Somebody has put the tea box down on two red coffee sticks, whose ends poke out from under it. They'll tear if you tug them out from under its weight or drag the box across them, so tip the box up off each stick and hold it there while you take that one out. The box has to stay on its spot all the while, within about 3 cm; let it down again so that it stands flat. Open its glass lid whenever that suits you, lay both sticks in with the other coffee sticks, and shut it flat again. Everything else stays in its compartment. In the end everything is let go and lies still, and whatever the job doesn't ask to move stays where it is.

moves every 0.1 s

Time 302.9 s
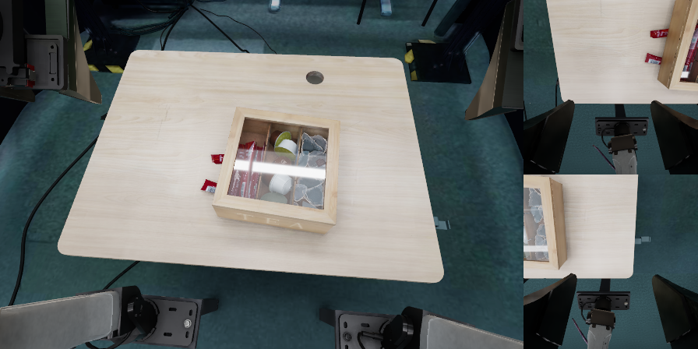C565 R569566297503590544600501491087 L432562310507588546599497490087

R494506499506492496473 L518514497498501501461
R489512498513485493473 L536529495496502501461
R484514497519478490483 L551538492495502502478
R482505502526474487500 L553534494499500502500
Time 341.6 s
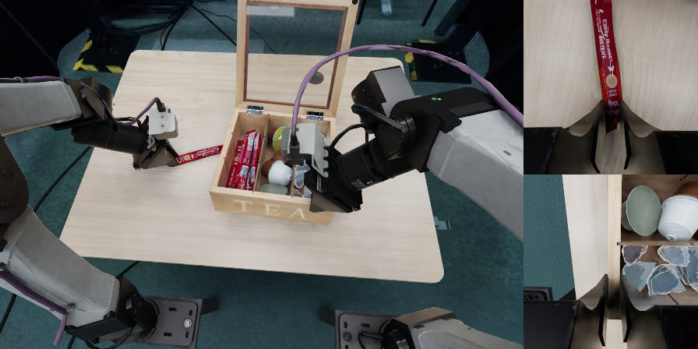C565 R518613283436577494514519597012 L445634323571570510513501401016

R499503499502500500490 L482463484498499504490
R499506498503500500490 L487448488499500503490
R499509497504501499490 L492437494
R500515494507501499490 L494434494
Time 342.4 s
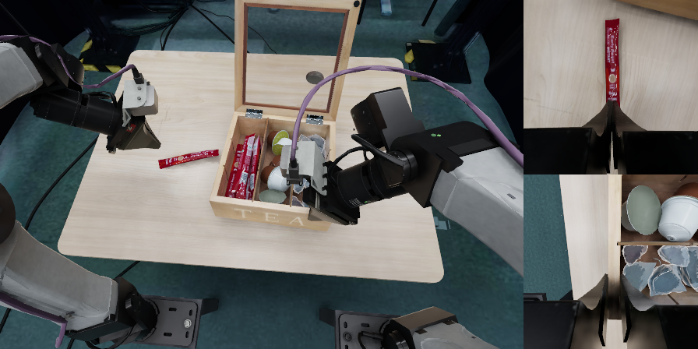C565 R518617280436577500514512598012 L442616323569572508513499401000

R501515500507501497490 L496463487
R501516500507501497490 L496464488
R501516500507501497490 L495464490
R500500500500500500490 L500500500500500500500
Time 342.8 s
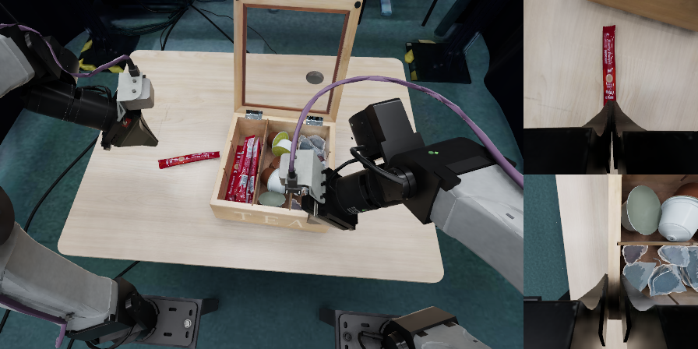C565 R517619279436577502514508599012 L443612322570571507513497401000

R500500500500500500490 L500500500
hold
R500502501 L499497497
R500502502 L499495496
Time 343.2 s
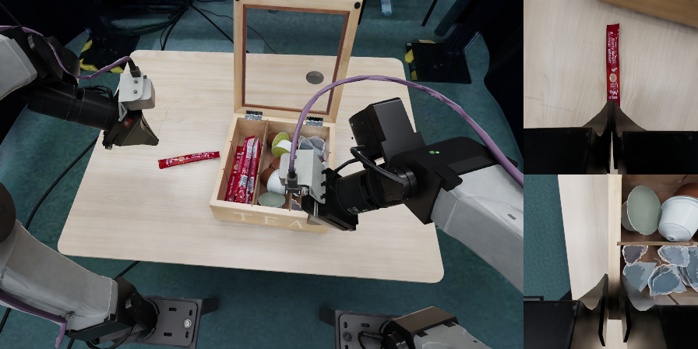C565 R517619279436577502514509599012 L442613324569572508513499401000

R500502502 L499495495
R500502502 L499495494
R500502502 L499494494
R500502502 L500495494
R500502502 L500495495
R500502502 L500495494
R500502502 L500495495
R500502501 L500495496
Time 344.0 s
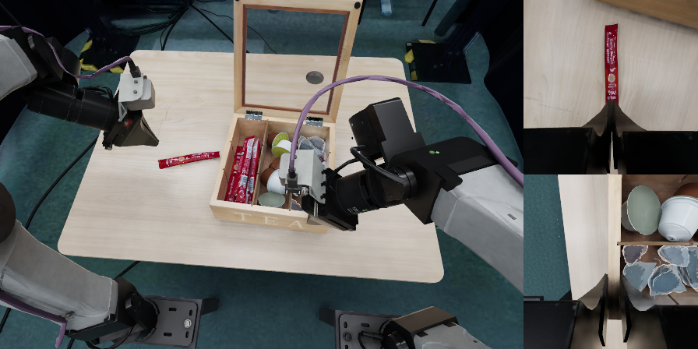C565 R517619279436577502514509599012 L442613323570571507513498401000

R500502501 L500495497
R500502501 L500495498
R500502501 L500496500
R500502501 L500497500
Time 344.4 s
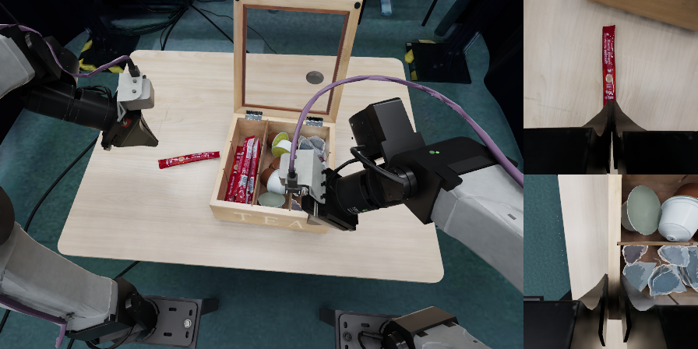C565 R517619279436577502514509599012 L443612322570571507513497401000

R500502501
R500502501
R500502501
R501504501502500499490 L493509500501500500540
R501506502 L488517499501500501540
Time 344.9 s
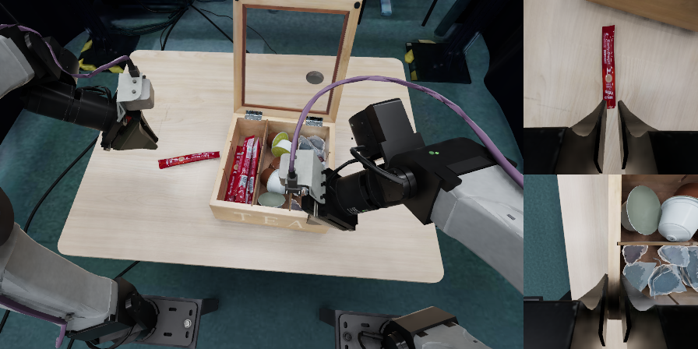C565 R517619279436577502514509599012 L442613321570571507513497401026

R501507501503501498490 L484522500502500501534
R502507500503501498490 L483522503503501501508
R503507500502501497490 L485522507504502502500
R504505499502501497490 L487522507504502502500
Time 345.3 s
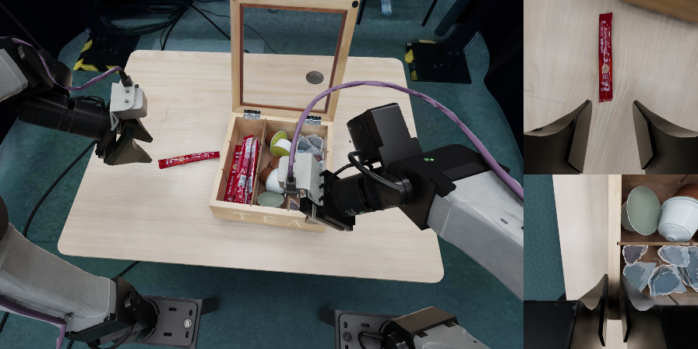C565 R517621280436576504513506599012 L439615320570571508514497401046

R504505499501501497490 L489524507503502501500
R504505498501502497490 L490521507
R505507498502502496490 L492518507
R505509498503502496490 L494516507
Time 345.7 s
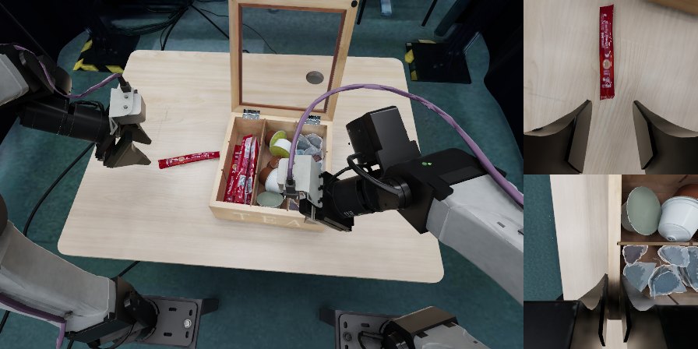C565 R516622280436576505513504599012 L437617320569571509513499401046

R506510498504502496490 L495515506
R506509499503502496490 L495514506
R506507499503502496490 L495514506
R506505499501502496490 L496512505
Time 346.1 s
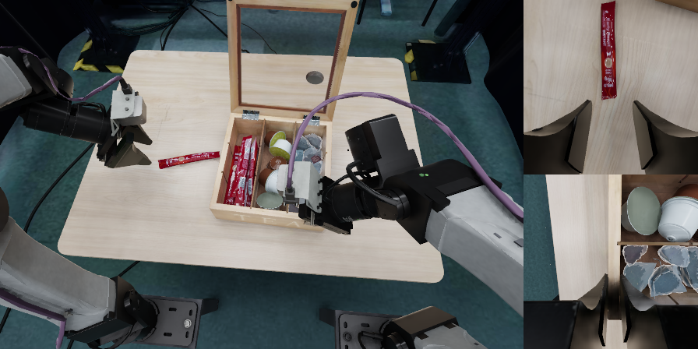C565 R516624280436576508512501599012 L437620321570571509513499401046

R506504499501503496490 L497508503
R506503499500503496490 L499503502
R506503499500503496490
R506503499500503496490
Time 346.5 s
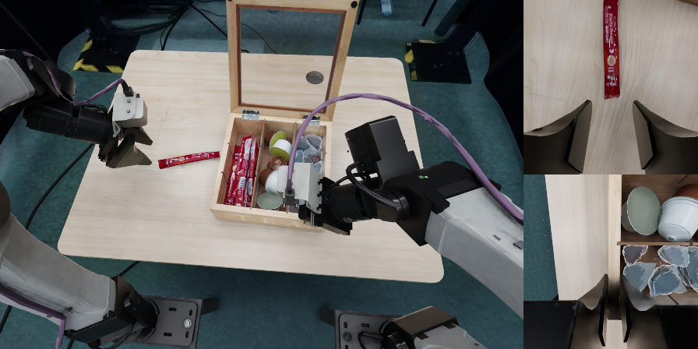C565 R516624280436576508512500599012 L436621321569572509512501401046

R506503499500503496490
R506502499500502496490
R506502500500502496490
R506502500499502496490
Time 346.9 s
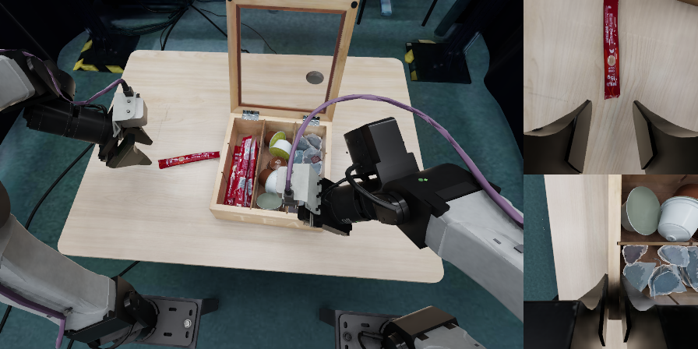C565 R516624280436576509513499599012 L436621321569572509512501401046

R506502500499502497490
R506502500499502497490
R505502500499502497490
R504502499499501497490
R504501499
R504501499
R503501499
R502501500
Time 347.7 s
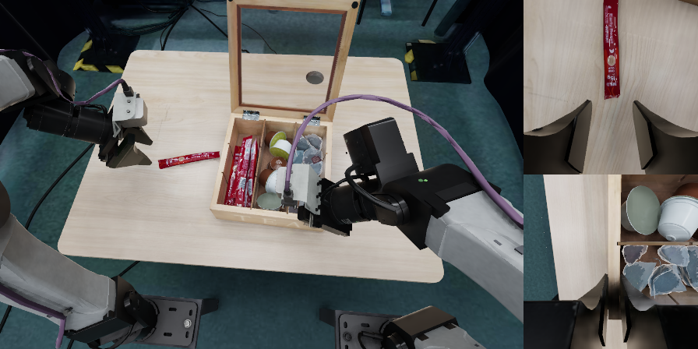C565 R517624279437577509513499599012 L436621321569572509512501401046

R502501500
R502501500
R502501500
hold
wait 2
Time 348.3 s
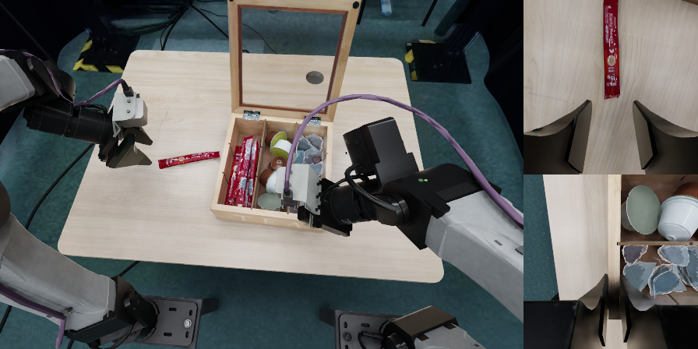C565 R517624279438578509513499599012 L436621321569572509512501401046

hold
hold
hold
L510507502499499500500
L520515504
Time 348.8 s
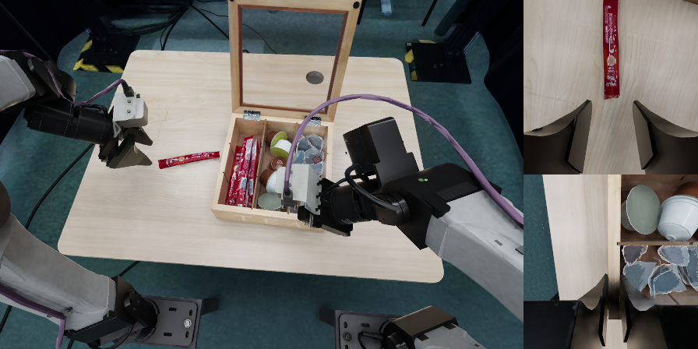C565 R517624279438578509513499599012 L437622321569572509513499401046

L518514505
L519514509
L516512512503497501500
L515512510502497500500
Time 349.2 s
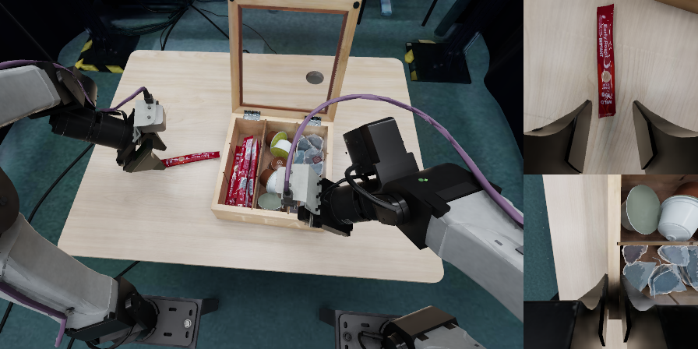C565 R517624279438578509513499599012 L442627321569572507512497401046

L513511510502498500500
L509509511504498500500
L507510509503498500500
L506511507
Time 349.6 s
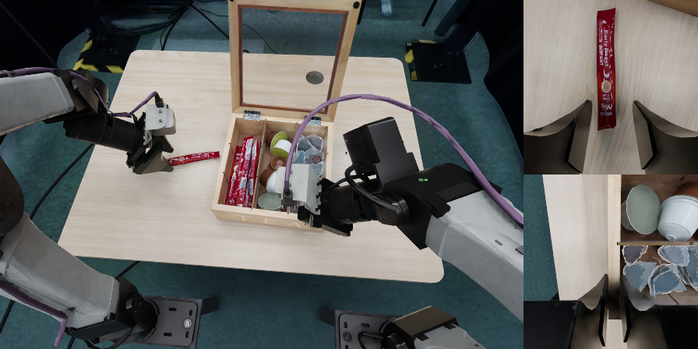C565 R517624279438578509513499599012 L445630322568573507514497401046

L505509508
L504508507
L504509506
L503509506
